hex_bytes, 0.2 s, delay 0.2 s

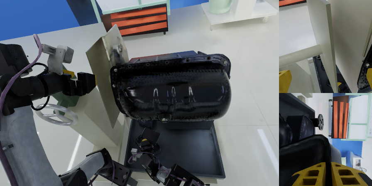R -156 919 347, -21 18 96, -2 -98 18, 7. L -257 290 342, 33 56 76, 92 -1 -39, 94. Camera 1122, -16 76 63, 98 20 0

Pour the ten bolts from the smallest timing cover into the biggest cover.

7338C77FF90680094EFFF800800800800800800000
